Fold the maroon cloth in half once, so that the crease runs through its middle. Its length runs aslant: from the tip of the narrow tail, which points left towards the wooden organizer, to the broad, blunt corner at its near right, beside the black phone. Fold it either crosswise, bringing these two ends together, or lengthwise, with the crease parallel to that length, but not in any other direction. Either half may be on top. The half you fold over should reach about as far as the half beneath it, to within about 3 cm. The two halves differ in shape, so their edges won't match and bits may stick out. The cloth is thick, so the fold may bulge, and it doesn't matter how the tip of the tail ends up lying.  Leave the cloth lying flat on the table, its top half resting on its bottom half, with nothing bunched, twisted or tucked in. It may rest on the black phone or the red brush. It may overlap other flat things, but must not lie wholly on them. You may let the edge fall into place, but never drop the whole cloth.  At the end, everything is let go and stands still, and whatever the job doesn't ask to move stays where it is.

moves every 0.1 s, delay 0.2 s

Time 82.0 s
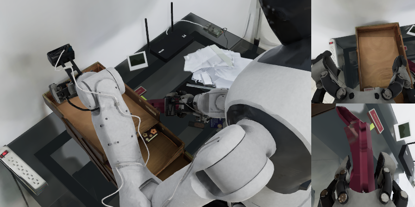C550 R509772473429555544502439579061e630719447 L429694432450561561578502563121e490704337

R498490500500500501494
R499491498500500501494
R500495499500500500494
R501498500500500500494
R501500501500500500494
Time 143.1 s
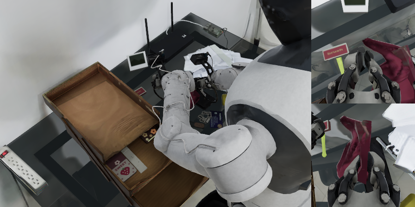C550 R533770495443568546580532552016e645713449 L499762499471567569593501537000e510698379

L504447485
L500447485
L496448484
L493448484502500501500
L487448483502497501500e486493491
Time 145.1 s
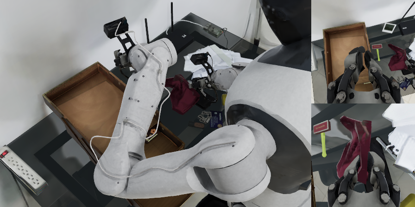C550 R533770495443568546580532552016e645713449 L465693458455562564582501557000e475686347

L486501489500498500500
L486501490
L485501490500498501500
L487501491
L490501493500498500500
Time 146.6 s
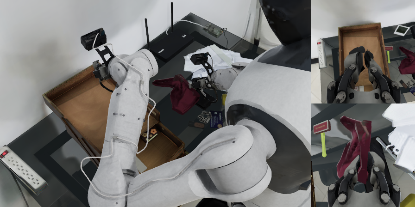C550 R533770495443568546580532552016e644713450 L450693447450561562578502562000e473685335

R492494496506496492500
R485492492508493489500
R484492490510493488500
R483492488512493489500e476504508
R484494488512493489500e476507502
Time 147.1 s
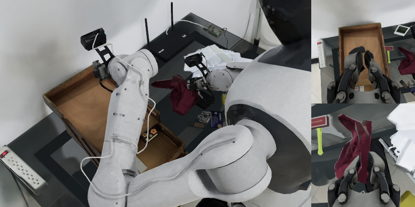C550 R531769493450570550580516558016e640713454 L450693447450561562578502562000e473685335

R485498486511496489500
R487498489511498490500
R490499492507498494500
R492501494506499494500e484507491
R494502496507500492500e482509488
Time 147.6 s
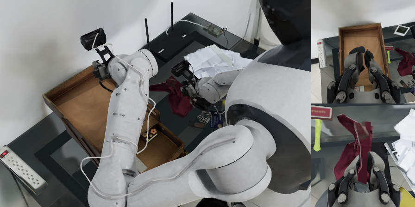C550 R525766488459568561576488564016e628715457 L450693447450561562578502562000e473685335

R493503492505500493500
R495502496503500496500
R496502497503500495500
R496503497505500493500e488509480
R494503495506499493500e486511474
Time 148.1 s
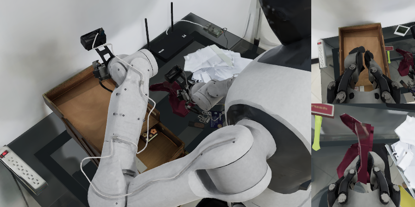C550 R522767486466565568574474562016e620717454 L450693447450561562578502562000e473685335

R498507493503501494500
R500505497501501496500
R499502499
Re501501496
Re501502496
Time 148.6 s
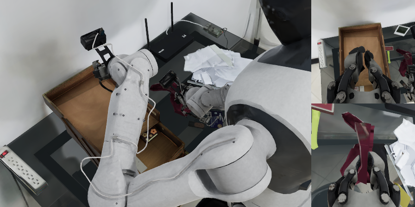C550 R520768485472563572571463560016e615720448 L450693447450561562578502562000e473685335

hold
hold
hold
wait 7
R499502499503499497500
R498504497505499494500
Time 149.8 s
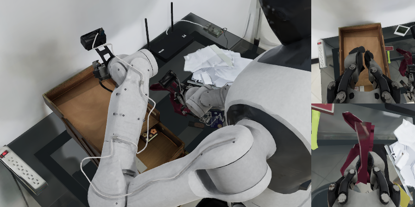C550 R520768485472564572571463560016e614721446 L450693447450561562578502562000e473685335

R496505495506500493500e487505479
R494504495506500493500e486506473
R497507494504501493500
R498506496505500493500
R497502498503500496500e493502486
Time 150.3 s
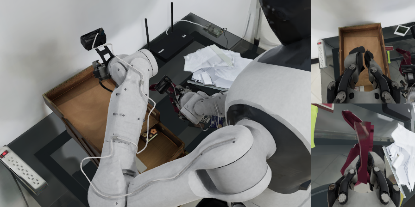C550 R519769484478559578565449556016e610722440 L450693447450561562578502562000e473685335

R498501498e497502488
hold
hold
hold
hold
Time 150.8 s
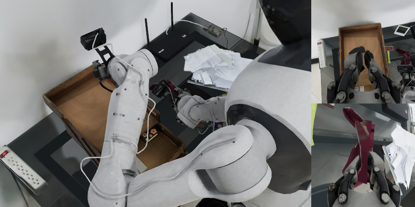C550 R518770483481557580563444554016e607723436 L450693447450561562578502562000e473685335

hold
R498500499500500500514
R497500498
R496499498501500501506e498502482
R496497498e498502477
R499501494499501500504
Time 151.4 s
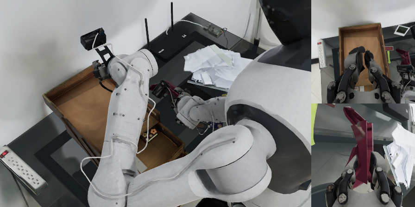C550 R518770483481556580563444554027e606723435 L450693447450561562578502562000e473685335

R497500496499500499505
R495497495499500500508
R494494494500500500505e495500479
R496495496e496500479
R500501496
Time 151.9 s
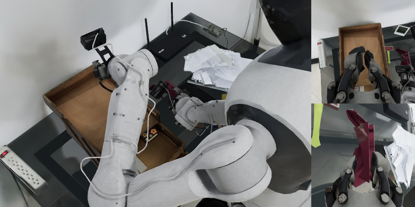C550 R515768481481556581563443554035e605723428 L450693447450561562578502562000e473685335

hold
hold
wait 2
R499492497498500503505
R498485494496500505505
R504477491492500510513
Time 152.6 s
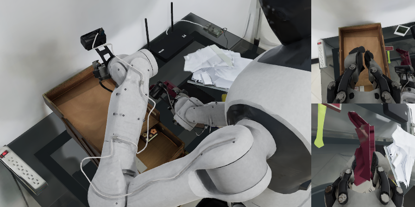C550 R515768480481557580563445554036e605723423 L450693447450561562578502562000e473685335

R510473490489501513511e524502482
R518466492488501514526e530501478
R523463492487501515521
R524465497487501515533
R522470499487500514523
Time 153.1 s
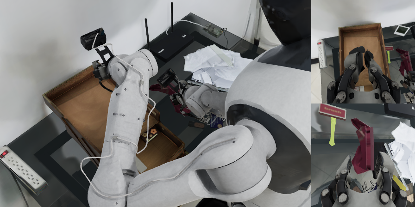C550 R519755475468565569572469562062e613724418 L450693447450561562578502562000e473685335

R513482501493500508513e515498491
R506494502e504499492
hold
hold
hold
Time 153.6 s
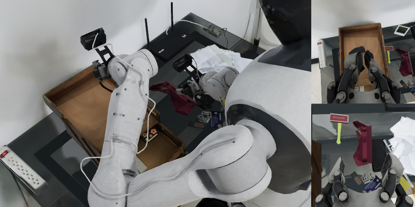C550 R525745474458568560575489565089e623723415 L450693447450561562578502562000e473685335

hold
R501501515499499501495
R503503529498498503495
R505501533499499502492
R506505532498498502492
R504507534497497503492
R507507532498498502492
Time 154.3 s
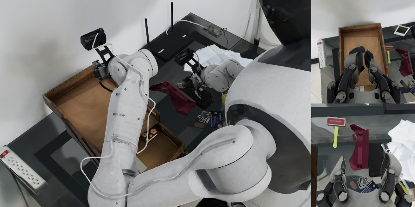C550 R526746483454568556573494568081e624724419 L450693447450561562578502562000e473685335

R505509531498498502492
R505514533497497503492
R505513530498498502492
R506517527497498502492
R503521524496497504492
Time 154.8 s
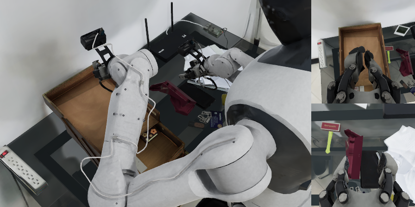C550 R528752498447569549569502572068e626723427 L450693447450561562578502562000e473685335

R506522526497498503492
R504513516499499501492
R503511511499499500492
R500513508498498501492
R502514510498499501492
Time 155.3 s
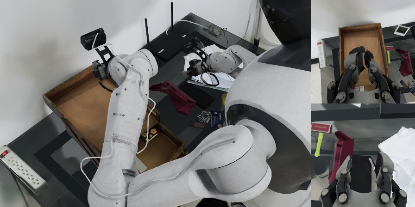C550 R529761507441568543565509576052e627723432 L450693447450561562578502562000e473685335

R502511508499499501492
R502508506499499501492
R501507505499499501492
R501506506499499501492
R501507505499499500492
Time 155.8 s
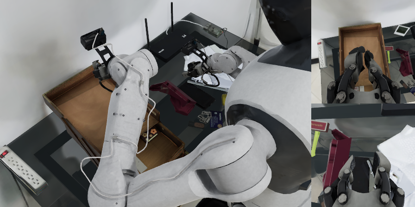C550 R529766510438568539563513577039e627723434 L450693447450561562578502562000e473685335

R501506506500500500492
R500505504500500501492
R500503503500500500492
R501501502500500500494
hold
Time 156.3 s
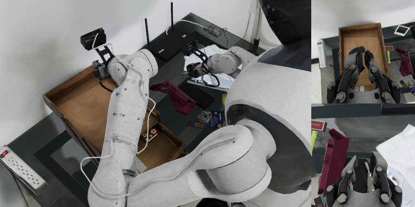C550 R530769512437568538562514577025e626723435 L450693447450561562578502562000e473685335

hold
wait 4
R499503502
R498505503
R497505503
R496505503500499499500
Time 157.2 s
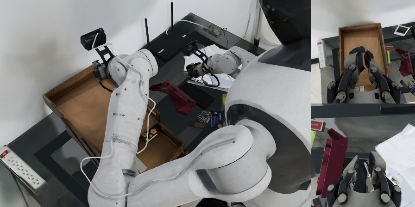C550 R530770513437568538562514577022e626723435 L450693447450561562578502562000e473685335

R496505503
R497505503
R497506502
R498506501
R498506500
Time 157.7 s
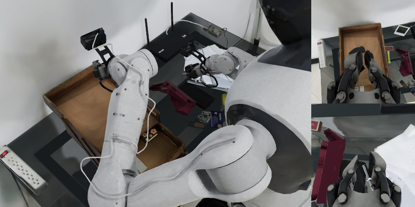C550 R529773514437568538562514577022e624723437 L450693447450561562578502562000e473685335

R498507499
R498505499
R499506499
R500508499
R500500500
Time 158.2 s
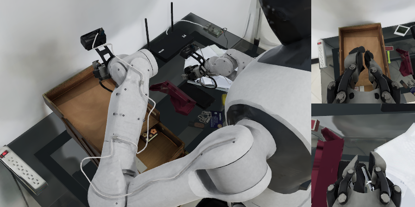C550 R528775515437568538561514578022e624723437 L450693447450561562578502562000e473685335

R500500500500500500500
hold
hold
hold
hold
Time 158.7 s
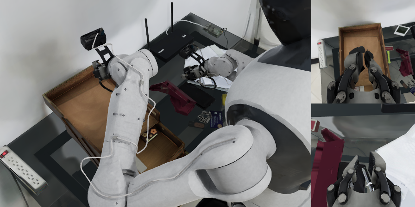C550 R527775515436567538561514578022e623723437 L450693447450561562578502562000e473685335

R500502499499499494500
R499503499498498489500
R500500500500500500500
R500500500500500500500
R504505497498500496500
hold
